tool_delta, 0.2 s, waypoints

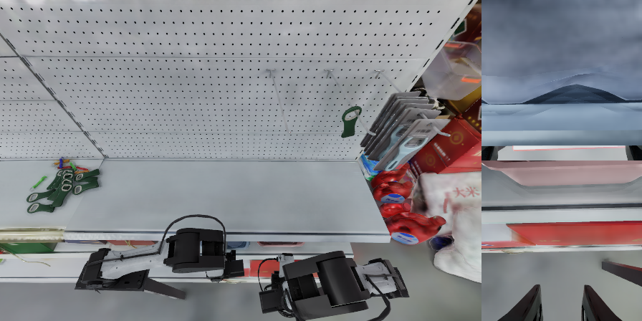R 160 896 128, 2 87 49, 100 -1 -2, 29. L -94 979 229, -3 81 58, 100 4 0, 87. Camera 726, 0 79 62, 100 0 0

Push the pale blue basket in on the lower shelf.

R500500500500500500501 L516510499497506499501
